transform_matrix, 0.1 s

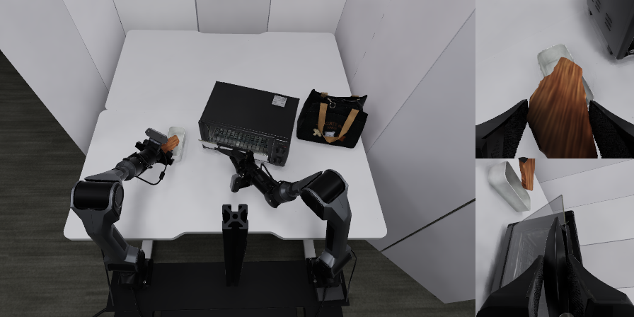R 363 -8 166, 77 63 -12, 23 -10 97, 25. L 421 264 116, 72 -14 -68, -40 -89 -24, 64. Camera -186 1 1045, 52 -2 -85, 0 -100 2
right matrix: -0.597 0.233 0.768 0.363 0.771 -0.100 0.629 -0.008 0.224 0.967 -0.119 0.166; gripper: 0.025
left matrix: 0.571 -0.399 0.718 0.421 -0.443 -0.885 -0.140 0.264 0.691 -0.238 -0.682 0.116; gripper: 0.064

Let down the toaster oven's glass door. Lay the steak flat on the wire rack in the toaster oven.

right matrix: -0.569 0.390 0.724 0.332 0.746 -0.126 0.654 -0.013 0.346 0.912 -0.220 0.153; gripper: 0.049
left matrix: 0.486 -0.396 0.779 0.399 -0.303 -0.912 -0.275 0.248 0.820 -0.103 -0.564 0.137; gripper: 0.057
